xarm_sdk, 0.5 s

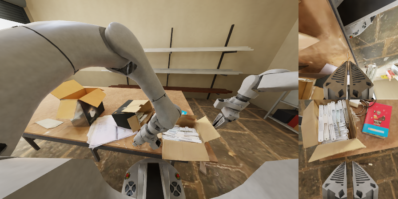R 212 -444 122, 13 18 -98, 94 -33 6, 21. L 135 134 36, 26 49 -83, -88 47 0, 4. Base. Camera -242 24 566, 89 1 -45, 1 -100 0
right.set_servo_cartesian([212.5, -444.4, 121.5, 176.2, -12.1, 71.6])
right.set_gripper_position(148)
left.set_servo_cartesian([135.5, 133.9, 35.6, 180.0, 33.9, -118.1])
left.set_gripper_position(26)
base.move(0.0, 0.0, 0.0)

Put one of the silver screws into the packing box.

right.set_servo_cartesian([212.5, -444.5, 121.4, 176.2, -12.1, 71.6])
right.set_gripper_position(153)
left.set_servo_cartesian([189.7, 16.8, 91.3, 193.2, 31.6, -136.1])
left.set_gripper_position(0)
base.move(-0.1, 0.0, 0.0)
